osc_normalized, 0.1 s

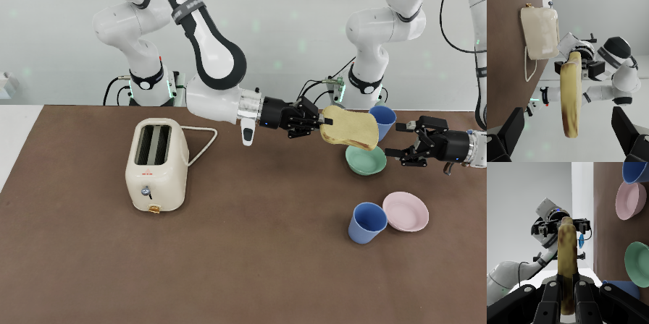R 456 154 242, 16 98 -10, -3 -9 -100, 11. L 495 301 233, -17 -98 -5, -5 -5 100, 88. Camera 1039 -49 884, -59 0 -81, -1 100 1

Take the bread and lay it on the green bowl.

[0.001, 0.019, -0.002, 0.013, -0.002, -0.001, 1.00, 0.002, -0.004, 0.006, -0.010, 0.003, -0.001, -1.00]
